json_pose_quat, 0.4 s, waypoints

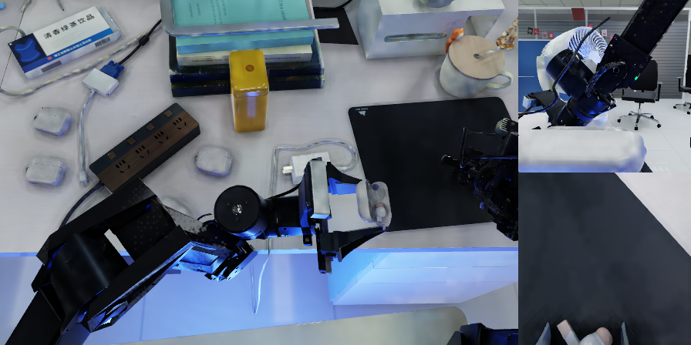R 312 -453 14, 58 -38 -72, -54 -84 0, 45. L 217 -200 136, -9 -96 26, -100 10 1, 59. Camera 21 -2 688, 43 -7 -90, -11 -99 3
{"right": {"position": [0.312, -0.453, 0.014], "rotation": [0.107, 0.890, -0.262, 0.358], "gripper": 0.045}, "left": {"position": [0.217, -0.200, 0.136], "rotation": [0.590, 0.413, -0.448, 0.530], "gripper": 0.059}}

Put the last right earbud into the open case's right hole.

{"right": {"position": [0.312, -0.453, 0.035], "rotation": [0.098, 0.896, -0.236, 0.364], "gripper": 0.035}, "left": {"rotation": [0.590, 0.413, -0.448, 0.529], "gripper": 0.019}}
